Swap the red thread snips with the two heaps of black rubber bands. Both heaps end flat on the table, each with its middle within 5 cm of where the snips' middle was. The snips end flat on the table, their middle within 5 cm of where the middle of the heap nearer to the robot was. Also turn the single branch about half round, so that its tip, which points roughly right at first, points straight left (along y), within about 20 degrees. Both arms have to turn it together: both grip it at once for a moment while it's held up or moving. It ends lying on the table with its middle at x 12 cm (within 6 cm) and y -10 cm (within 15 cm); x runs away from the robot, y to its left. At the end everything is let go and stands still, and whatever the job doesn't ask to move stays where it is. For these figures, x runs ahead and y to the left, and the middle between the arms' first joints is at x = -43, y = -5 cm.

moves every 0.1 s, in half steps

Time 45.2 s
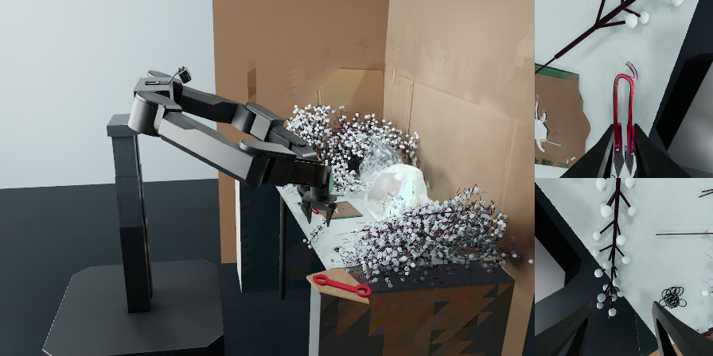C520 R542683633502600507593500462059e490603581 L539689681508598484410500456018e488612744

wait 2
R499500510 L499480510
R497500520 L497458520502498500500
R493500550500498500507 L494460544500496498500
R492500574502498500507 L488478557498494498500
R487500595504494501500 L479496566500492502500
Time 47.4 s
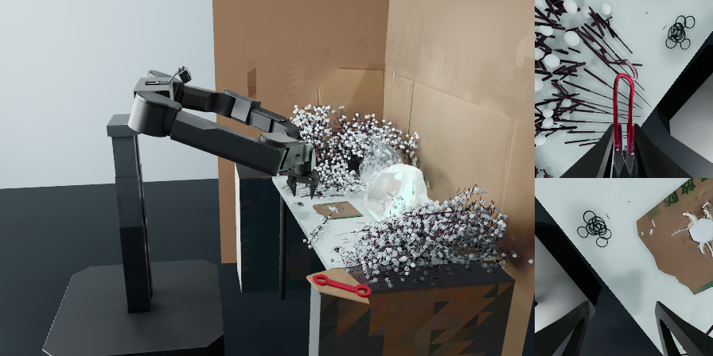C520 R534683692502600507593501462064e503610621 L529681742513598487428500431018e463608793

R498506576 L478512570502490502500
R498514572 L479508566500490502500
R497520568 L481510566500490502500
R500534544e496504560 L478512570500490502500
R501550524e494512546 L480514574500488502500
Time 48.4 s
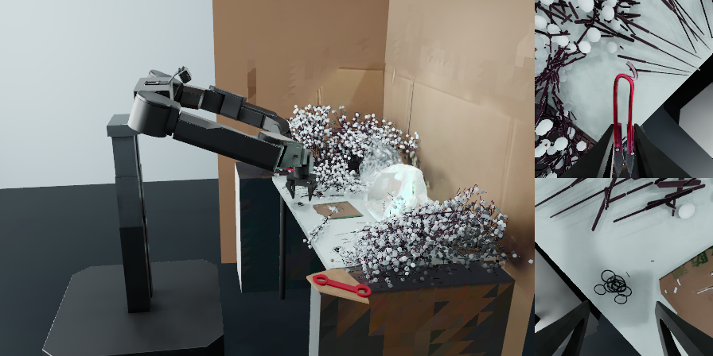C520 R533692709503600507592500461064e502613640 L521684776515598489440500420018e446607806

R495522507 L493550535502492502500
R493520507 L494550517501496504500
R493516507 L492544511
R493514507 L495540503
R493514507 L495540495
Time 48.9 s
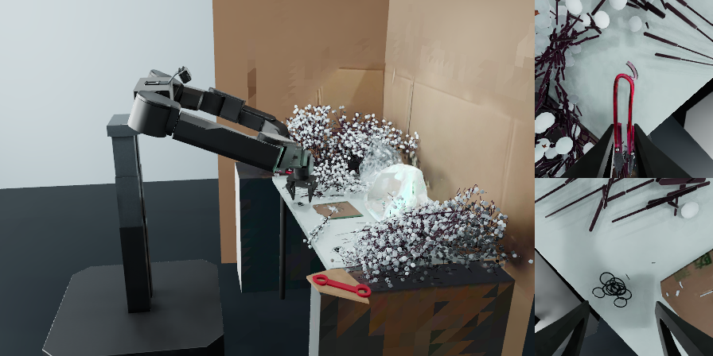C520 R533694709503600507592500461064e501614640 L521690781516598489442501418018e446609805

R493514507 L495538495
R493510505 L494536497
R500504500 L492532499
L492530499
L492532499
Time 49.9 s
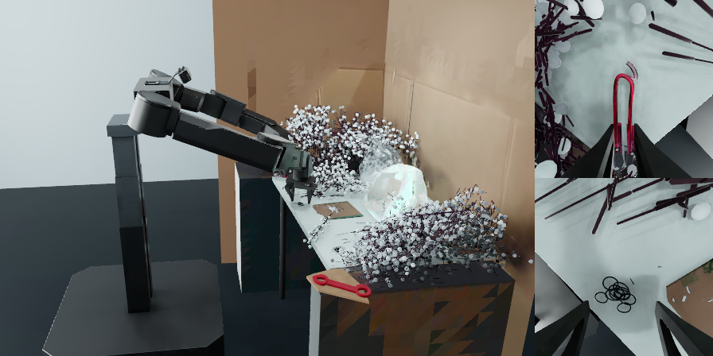C520 R533695710503600506592500462064e501615642 L520696781515598490442500418018e447611804

L494516497
L498508498
hold
hold
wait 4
R494500503500510500500 L500500500500500500514
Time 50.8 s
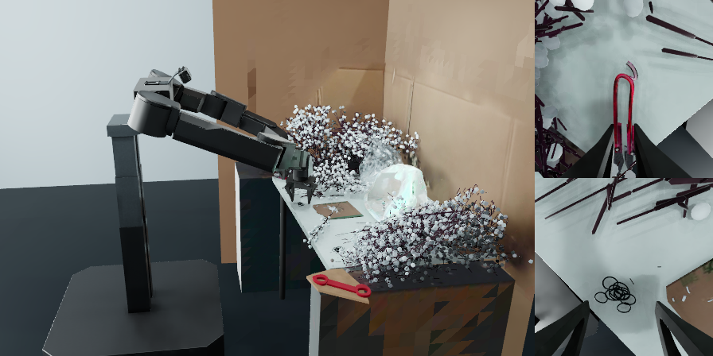C520 R533695709503600506591499459064e501615642 L520697780514598490442500419020e448612803

R487502506500520500500 L500500500500500500514
R479506509502510502500 L500490500500500500509
R476510513 L500482500
R486506510 L500458500
R491506507 L502442498
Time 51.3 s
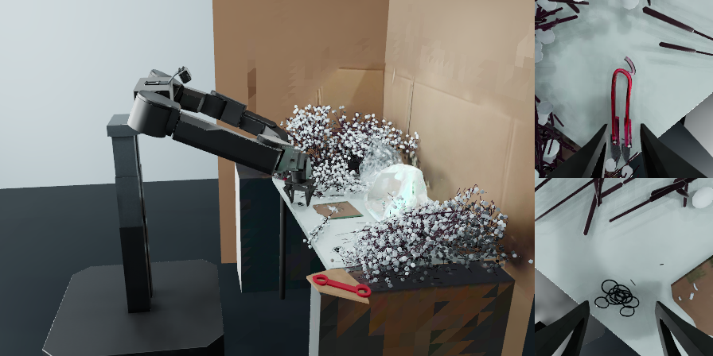C520 R532697709504600505588499453064e500617642 L519697780512599491442499418031e448612804

R493506505 L509438495
R495506503 L510442499499500494500
R498504502 L504450499
L505452497
R498504502 L506456499
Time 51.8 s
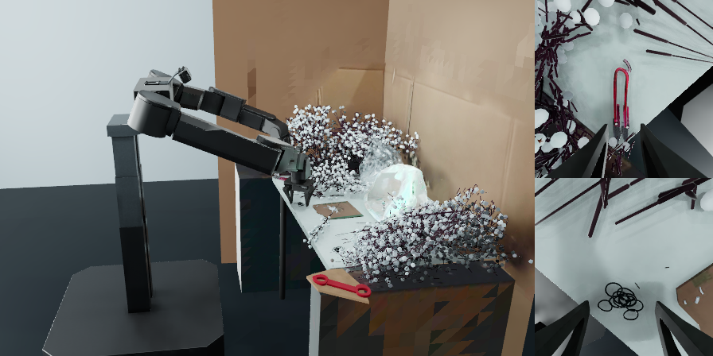C520 R531698710504600505589499454064e500617642 L519688780512599491442500419031e446608806

L506460499
L504466499
R498506500 L506464499
R498508500 L504464499
R498508502 L506464501
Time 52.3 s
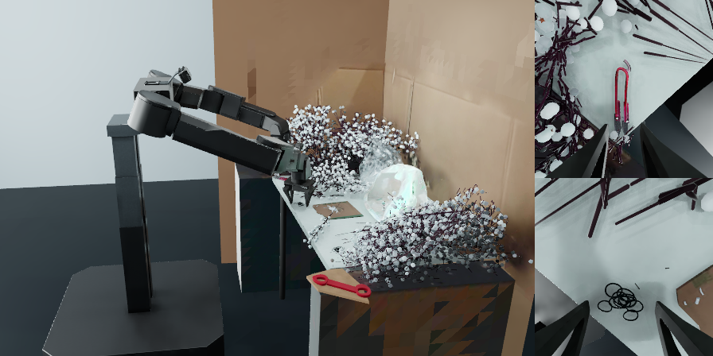C520 R531698710504600506589499454064e500617642 L519684780512599491442500419031e445606806

R498508502 L504472501
R496510501 L504476499
R496508499 L504478499
R496508499 L504478499
R496508499 L504478499
R496508499 L504478501
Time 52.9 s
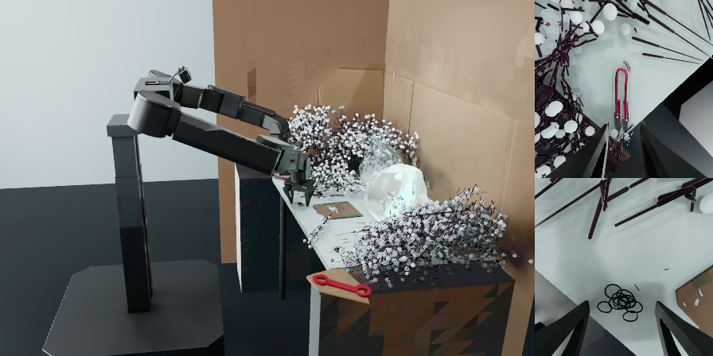C520 R532698710504600506589499454064e500617643 L520682780513599491442500419031e445606807

R496508499 L504484501
R496508499 L500492500
R496508499
R496508499
R496508499
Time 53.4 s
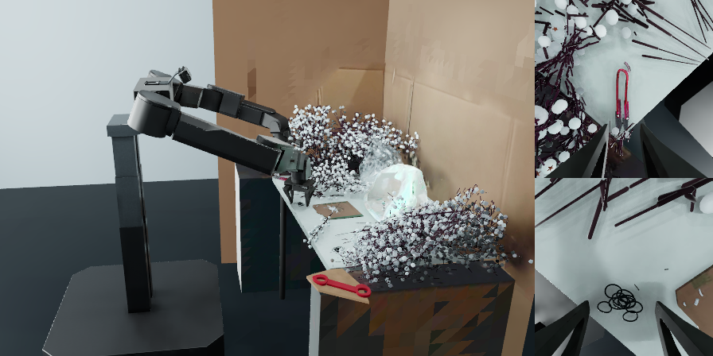C520 R532698710504600506589499454064e500617643 L520681780514599490442500419031e444605807

R496510499
R496508499
R496508499
R496510499502500500495
R496508499502500500495
R494508497500502502492
R497508495500502502492
R497508495500502500492
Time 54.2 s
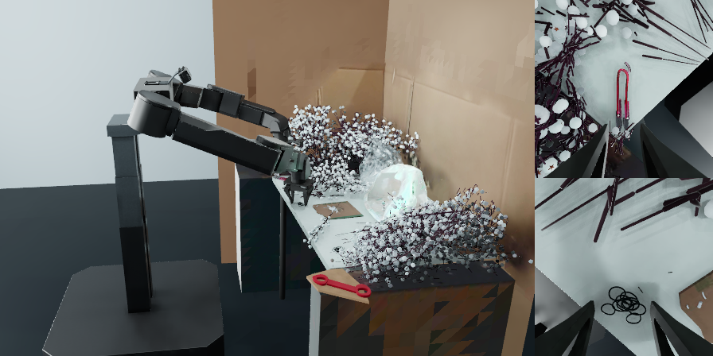C520 R531698711504600507589500455053e500618643 L520681780514599490442500419031e444605807

R499508492500502500492
R499508492498500502492
R499508494498500502492
R503508490498502500492
R501508490498502500492
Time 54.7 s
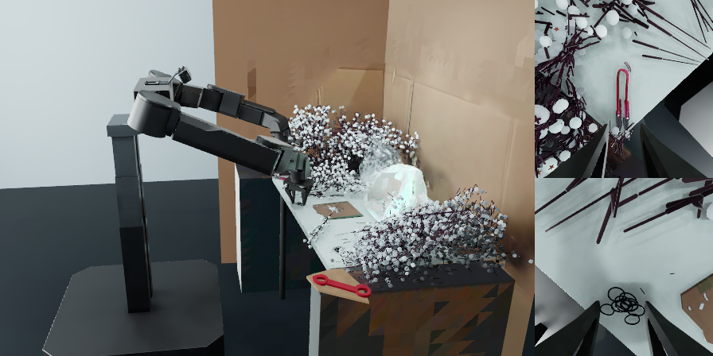C520 R531698712503600507589500455043e500618643 L520681780514599490442500419031e444605807

R501508490498502500495
R501508490498502500495
R501486490498502500506
R501464490
R498448498
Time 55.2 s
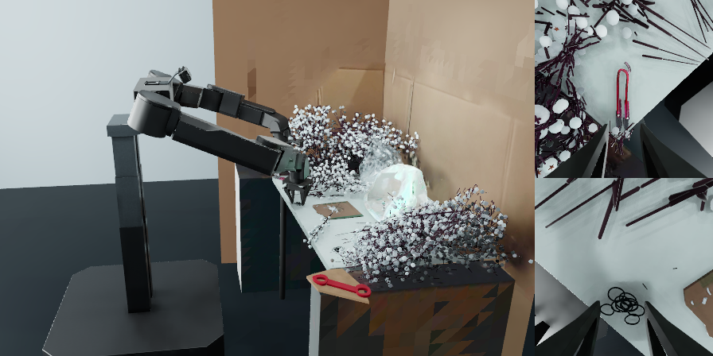C520 R529697711503600505589500454043e500617643 L520681780514599490442500419031e444605807

R504438499
R516444498
R516460502
R510476499
R508478497
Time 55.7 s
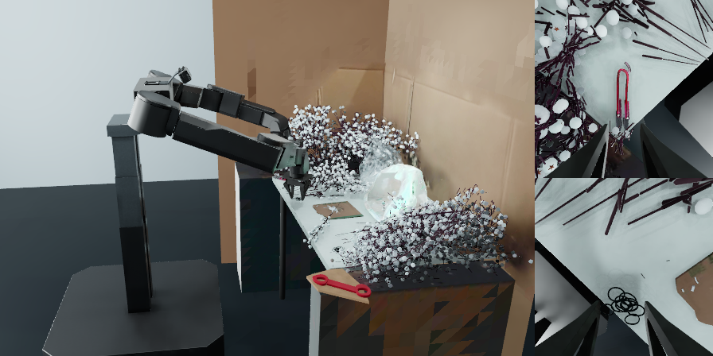C520 R529693711503600505589500454043e501615641 L520681780514599490442500419031e444605807

R508478497
R508480497
R510482499
R506488499
R502494500
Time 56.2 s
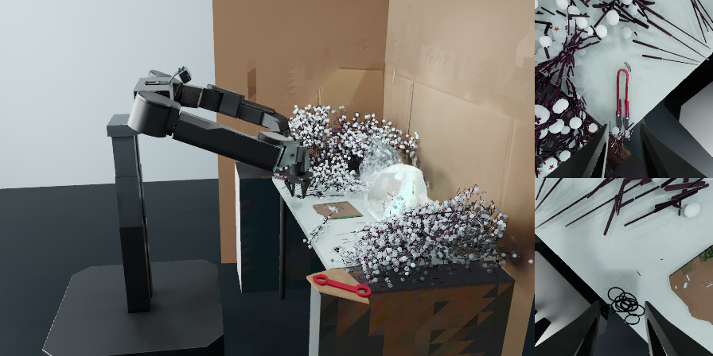C520 R530690711504600506589499455043e501614640 L520681780514599490442500419031e444605807

hold
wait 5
R501478492 L509500477504510499505
R502456486 L518500456510520497505
R509456465 L523502435515528494500
R511470447 L527508409513532494500
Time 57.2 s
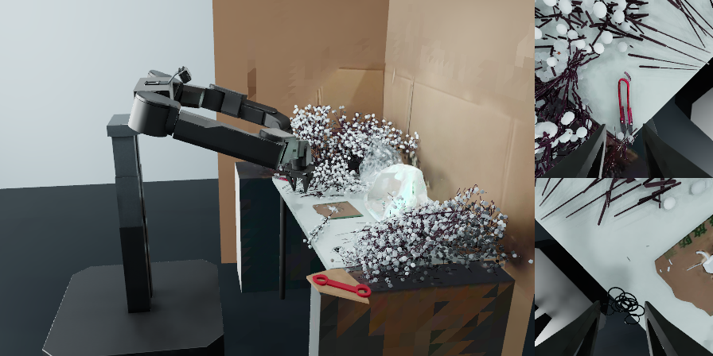C520 R532683706504600506589499454043e503610634 L523680774517599497434509426035e448605805

R507494430500496502500 L523510406511534495500
R507500430 L523506416513532494500
R509500435 L523504422513530492500
R507500434e499480445 L521506418513532492500
R507500432e497478445 L521508416511532491500e542520461
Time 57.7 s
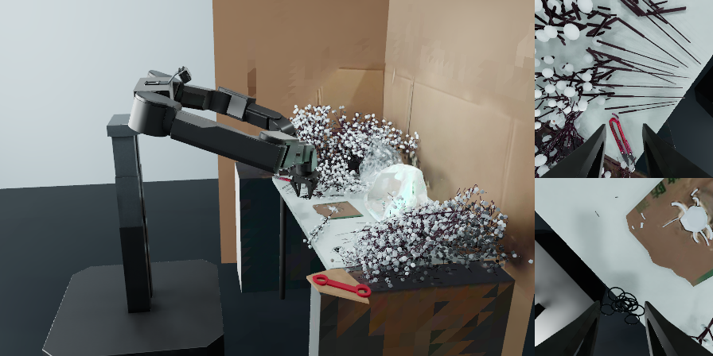C520 R535682689502600507589501455043e503607618 L530680757524597504418523447035e458607798

R510502427496496497500 L524506414511532491500e540522459
R508506428 L524506414507530491500
R505508430498496500500 L520512414507532491500
R509504431 L519512418510532489500
R512504429 L517512420510532489500
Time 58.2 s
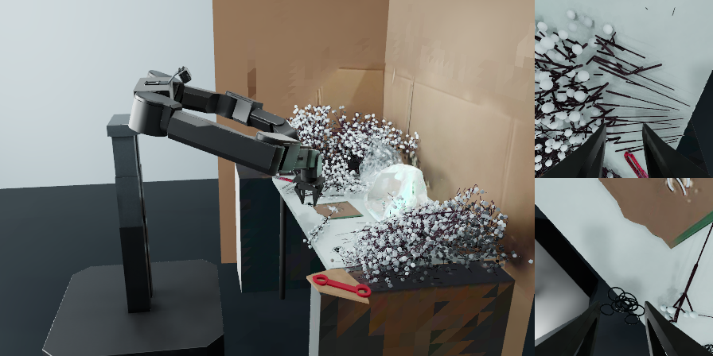C520 R538682671502600507590501456043e500604605 L536680740536593505411536472035e466609789

R512504427498496500500 L519506418510532489500
R510506427 L521502418508532487500
R514506425 L521506418508532487500
R516506424 L521508422508530489500
R517506422 L522508424506530487500
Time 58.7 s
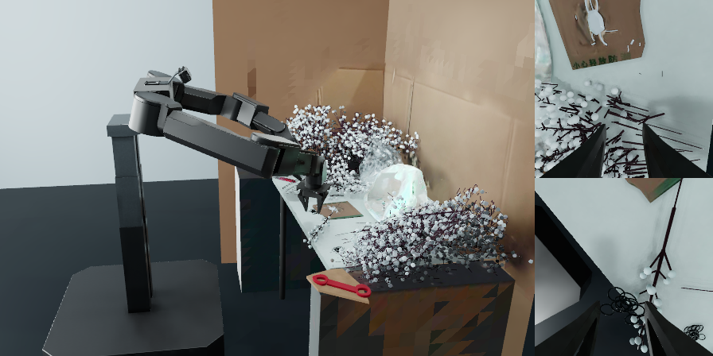C520 R539682655501600508591502460043e497602593 L542680721549587498413549499035e474610779

R519506420496500497500 L526508429506530487500e526512455
R521506416 L525510437508528487500e524512455
R521506416e479502463 L527510433504526486500
R521508416e481506465 L524512431502528486500
R519510420500504500500 L521516432504528486500
